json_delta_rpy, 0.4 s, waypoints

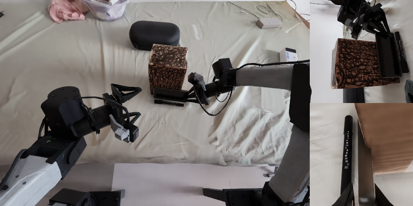R 397 -90 35, 3 81 -58, 96 -18 -22, 19. L 277 112 201, 52 -81 -27, -34 9 -94, 98. Camera 67 60 572, 49 -1 -87, -2 -100 0

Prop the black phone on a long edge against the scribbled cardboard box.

{"right": {"position": {"x": 7.5, "y": 5.5, "z": 12.5}, "rotation": {"roll": 1.0, "pitch": -1.4, "yaw": 0.1}, "grip": 0.21}, "left": {"position": {"x": -0.2, "y": 0.0, "z": -0.2}, "rotation": {"roll": 0.0, "pitch": 0.1, "yaw": 0.0}, "grip": 1.00}}
